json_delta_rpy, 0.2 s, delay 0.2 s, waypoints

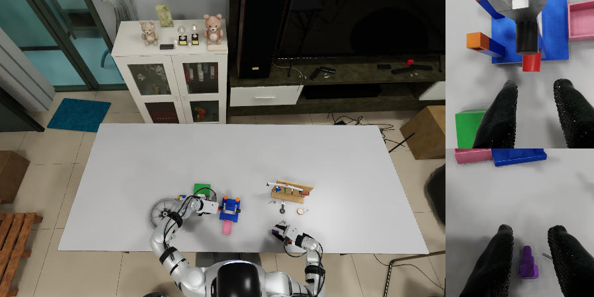R 213 -215 60, 48 75 -46, 85 -52 5, 28. L 315 80 84, 11 -58 -81, -95 18 -26, 28. Camera 28 42 1169, 49 -1 -87, -1 -100 0

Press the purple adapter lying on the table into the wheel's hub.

{"right": {"position": {"x": -8.0, "y": -20.0, "z": -11.6}, "rotation": {"roll": -0.9, "pitch": 1.7, "yaw": -2.9}}, "left": {"position": {"x": 0.5, "y": 0.2, "z": -0.2}, "rotation": {"roll": 0.3, "pitch": -0.2, "yaw": -0.1}, "grip": 0.37}}
